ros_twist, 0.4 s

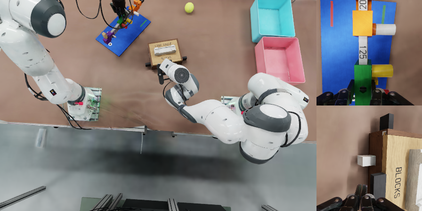R 218 -40 69, 49 12 -87, 84 21 50, 3. L 511 283 157, -3 6 -100, -50 -87 -3, 28. Camera -246 9 1035, 22 1 -98, 6 -100 0

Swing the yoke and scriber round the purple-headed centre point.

right_twist: {linear: {x: 0.001, y: -0.003, z: 0.000}, angular: {x: 0.00, y: 0.00, z: 0.00}}
right_gripper: {position: 0.002}
left_twist: {linear: {x: -0.062, y: -0.103, z: 0.000}, angular: {x: 0.01, y: 0.00, z: -0.29}}
left_gripper: {position: 0.000}
